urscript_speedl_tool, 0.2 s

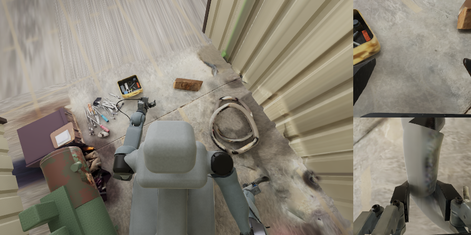R 554 1424 -99, 41 89 18, 49 -6 -87, 31. L -231 1299 587, 12 60 79, 99 2 -17, 101. Camera 1514, 0 95 31, 100 0 0

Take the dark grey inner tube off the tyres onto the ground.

speedl(in_tool([-0.035, 0.084, 0.060, -0.04, 0.00, 0.02]), a=5) # right
rq_move(255) # right
speedl(in_tool([0.000, 0.000, 0.000, 0.00, 0.00, 0.00]), a=5) # left
rq_move(0) # left
